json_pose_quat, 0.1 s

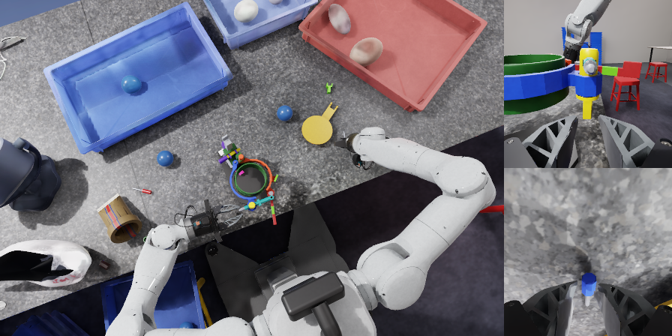R 419 -444 27, 34 -11 -93, 36 93 2, 23. L 326 65 125, -7 -99 -14, -100 7 -2, 20. Camera 191 77 1257, 22 -10 -97, -41 -91 0
{"right": {"position": [0.419, -0.444, 0.027], "rotation": [0.182, 0.181, 0.966, -0.024], "gripper": 0.023}, "left": {"position": [0.326, 0.065, 0.125], "rotation": [0.474, 0.509, -0.559, 0.452], "gripper": 0.020}}

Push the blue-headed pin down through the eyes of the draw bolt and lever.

{"right": {"position": [0.421, -0.444, 0.022], "rotation": [0.181, 0.181, 0.966, -0.024], "gripper": 0.022}, "left": {"gripper": 0.021}}
